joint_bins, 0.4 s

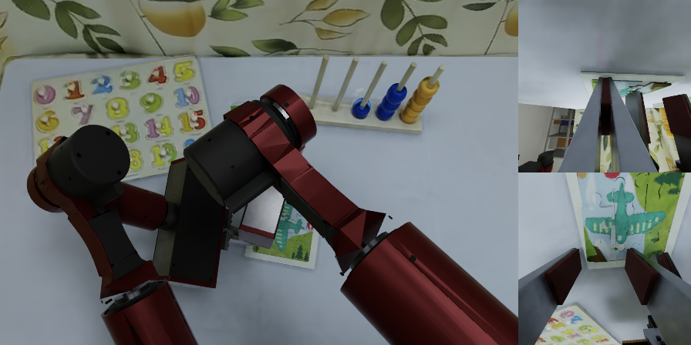R joints -3 134 52 12 -143 -77 -34, 509 70 30, 2 2 -100, -95 31 -1, 47. L joints -129 -137 61 -96 9 126 -80, 455 98 21, -9 -71 -70, 99 -14 1, 0. Camera 327 106 655, 35 -4 -94, -4 -100 3

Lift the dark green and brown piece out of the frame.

127 129 127 129 128 130 128 132 128 128 128 128 128 128 128 0
